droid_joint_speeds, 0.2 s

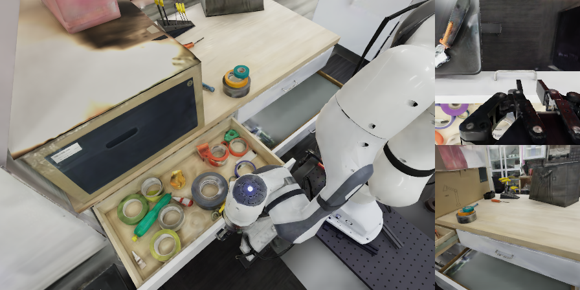R joints 24 4 40 -154 -10 159 71, 179 381 2, 3 3 -100, 0 100 3, 28. Camera 72 540 800, 41 -35 -84, -65 -76 0

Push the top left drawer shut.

[0.23, 0.49, -0.39, 0.14, -0.96, 0.21, 0.75, 0.69]
